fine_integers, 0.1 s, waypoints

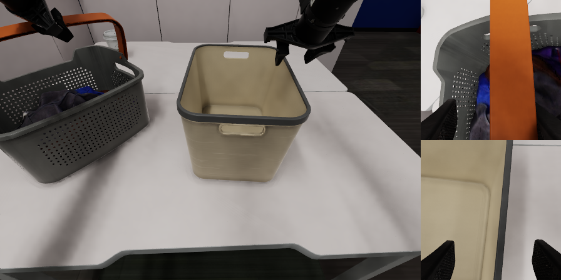R 444 -218 245, 55 -2 -84, -1 -100 1, 59. L 486 292 295, 64 -7 -76, -58 -70 -42, 51. Camera -7 -17 424, 72 -3 -69, -3 -100 1
44392,-21811,24542,29980,-145,8938,5915,48552,29232,29478,-25457,11025,-9698,5102

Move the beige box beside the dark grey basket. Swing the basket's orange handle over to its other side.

44389,-21855,24488,29975,-207,8863,5954,49102,30166,29753,-25441,11068,-9712,5053
